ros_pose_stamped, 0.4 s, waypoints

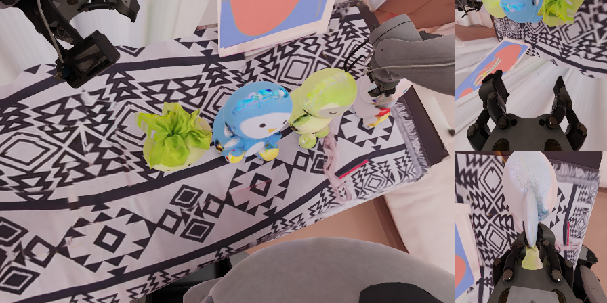R 487 -402 160, 11 -49 -86, -93 -36 8, 13. L 458 237 374, 17 -62 -77, -28 72 -64, 95. Camera 151 202 856, 22 -27 -94, -6 -96 26
right_pose: {position: {x: 0.4872, y: -0.4016, z: 0.1598}, orientation: {x: 0.803, y: -0.536, z: 0.190, w: 0.179}}
right_gripper: {position: 0.0131}
left_pose: {position: {x: 0.4579, y: 0.2370, z: 0.3742}, orientation: {x: -0.164, y: 0.926, z: -0.339, w: 0.034}}
left_gripper: {position: 0.0950}

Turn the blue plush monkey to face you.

right_pose: {position: {x: 0.5078, y: -0.3991, z: 0.1596}, orientation: {x: 0.732, y: -0.628, z: 0.167, w: 0.203}}
right_gripper: {position: 0.0000}
left_pose: {position: {x: 0.4577, y: 0.2370, z: 0.3741}, orientation: {x: -0.166, y: 0.923, z: -0.345, w: 0.037}}
left_gripper: {position: 0.0965}
